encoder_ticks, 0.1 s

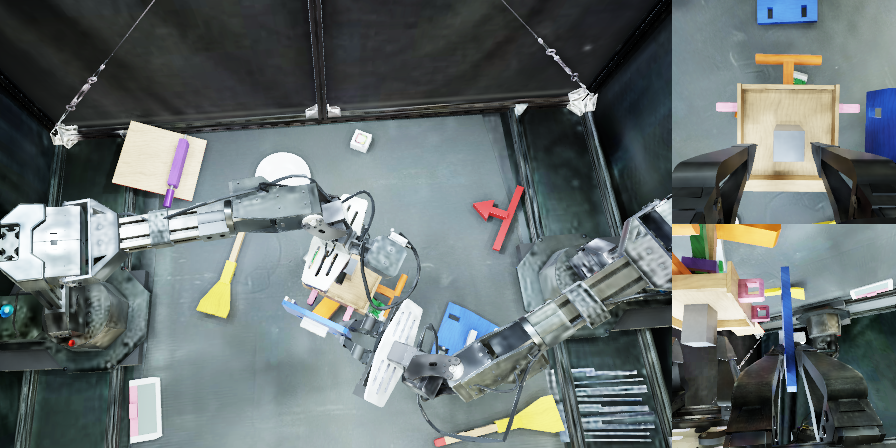R joints 27 1 16 -49 54 -99, -79 -12 213, 35 62 -70, -87 49 -1, 8. L joints 8 19 -17 -9 74 36, 38 -26 194, -13 -24 -96, -88 48 0, 49. Camera -160 -4 981, 32 -1 -95, -7 -100 -1
2354,2061,2234,1487,2668,924,8,2138,2264,1857,1949,2888,2459,49

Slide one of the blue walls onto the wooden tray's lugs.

2354,2061,2234,1487,2668,924,0,2133,2272,1859,1949,2883,2456,50
